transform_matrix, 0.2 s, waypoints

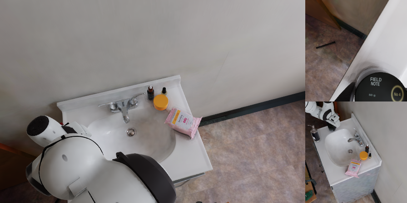R 468 236 21, -3 0 -100, 47 -88 -2, 72. Camera 179 -40 894, 45 -12 -89, -30 -95 -2
matrix: 0.883 0.469 -0.034 0.468 0.469 -0.883 0.005 0.236 -0.028 -0.020 -0.999 0.021; gripper: 0.072

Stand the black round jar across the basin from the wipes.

matrix: 0.892 0.453 -0.004 0.480 0.453 -0.892 0.001 0.241 -0.003 -0.002 -1.000 0.017; gripper: 0.032
